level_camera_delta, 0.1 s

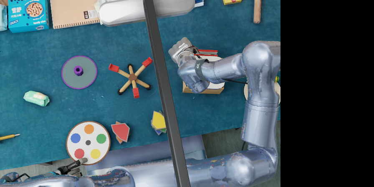R 169 1055 413, 29 90 -33, -36 42 83, 32, tips -10 101 120, -23 124 146, -30 85 92, -45 83 82, -60 78 70. L -201 1197 97, 75 0 66, 0 100 0, 6, tips -4 97 106, 16 105 139, 19 66 66, 34 65 59, 50 71 53. Camera 1221, 0 96 29, 100 0 0

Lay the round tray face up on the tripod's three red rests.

R500500500500500500506t500500500i500499500 L501490499499502497494t500500500
